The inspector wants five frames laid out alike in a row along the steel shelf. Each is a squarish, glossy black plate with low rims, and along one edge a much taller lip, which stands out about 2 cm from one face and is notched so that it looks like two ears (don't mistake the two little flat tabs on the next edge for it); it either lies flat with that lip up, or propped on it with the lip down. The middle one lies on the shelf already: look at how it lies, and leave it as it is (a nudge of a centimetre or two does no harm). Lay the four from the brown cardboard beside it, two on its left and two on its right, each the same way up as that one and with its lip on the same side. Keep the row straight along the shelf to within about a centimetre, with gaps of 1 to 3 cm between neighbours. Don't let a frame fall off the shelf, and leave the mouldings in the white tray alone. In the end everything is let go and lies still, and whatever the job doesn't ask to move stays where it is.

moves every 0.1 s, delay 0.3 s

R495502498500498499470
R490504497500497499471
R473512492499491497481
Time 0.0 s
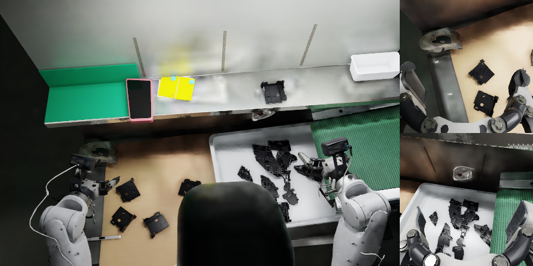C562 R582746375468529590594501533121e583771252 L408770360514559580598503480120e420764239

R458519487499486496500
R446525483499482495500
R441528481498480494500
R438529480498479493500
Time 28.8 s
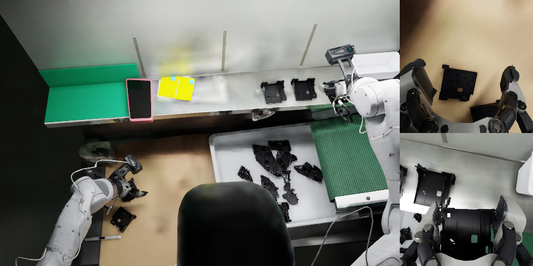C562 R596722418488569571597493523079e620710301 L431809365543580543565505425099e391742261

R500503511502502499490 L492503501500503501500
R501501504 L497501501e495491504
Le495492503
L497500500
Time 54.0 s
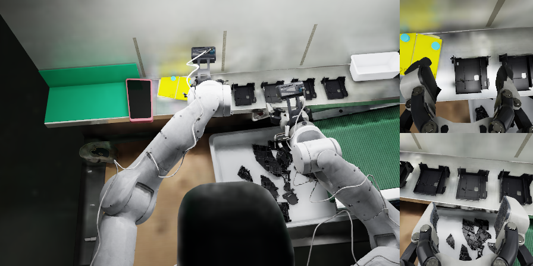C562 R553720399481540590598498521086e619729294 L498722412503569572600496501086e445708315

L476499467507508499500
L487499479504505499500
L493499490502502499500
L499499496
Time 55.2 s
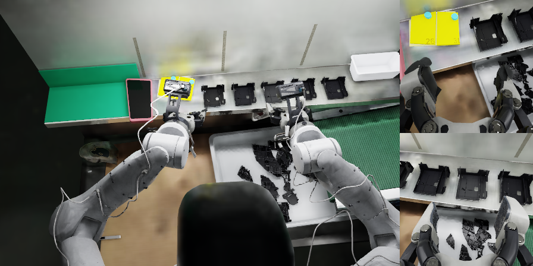C562 R553720399481540590598498521086e619729294 L484720391518557580598495481086e414723305

hold
hold
hold
hold
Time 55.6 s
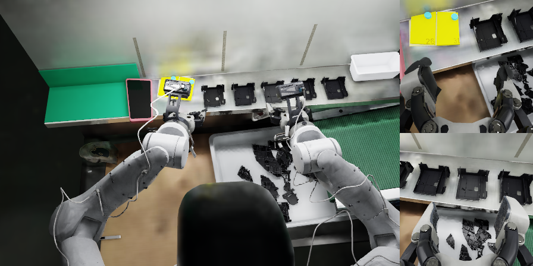C562 R553720399481540590598498521086e619729294 L484720391518556580598495481086e414723305

hold
hold
hold
hold
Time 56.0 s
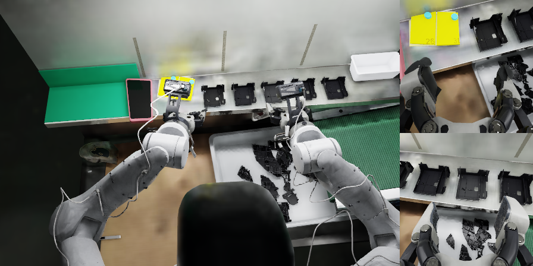C562 R553720399481540590598498521086e619729294 L484720391518556580598495481086e414723305

done
